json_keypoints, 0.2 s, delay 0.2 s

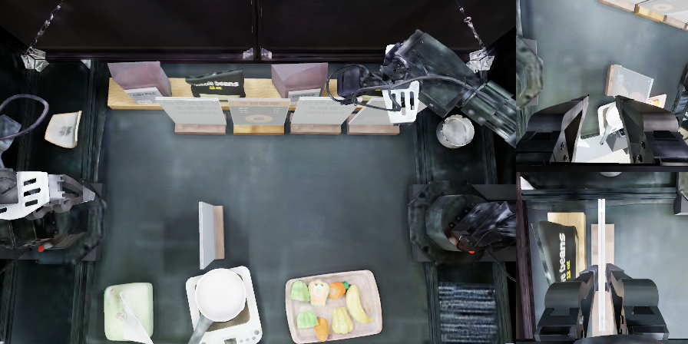R 250 -289 187, 1 -27 -96, -100 1 -1, 6. L 40 302 286, 10 -42 -90, 14 -89 43, 31. Camera 3 -1 865, 14 0 -99, 1 -100 0
{"right": {"points": [249.2, -256.5, 302.4, 262.9, -289.4, 187.1, 237.2, -289.2, 186.8]}, "left": {"points": [28.1, 351.8, 394.7, 43.3, 278.7, 297.3, 36.1, 324.5, 275.3]}}

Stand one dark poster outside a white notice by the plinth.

{"right": {"points": [249.6, -257.5, 298.6, 271.4, -290.9, 183.4, 228.3, -290.3, 183.1]}, "left": {"points": [26.1, 324.6, 394.3, 37.4, 256.5, 292.8, 30.5, 304.3, 273.3]}}
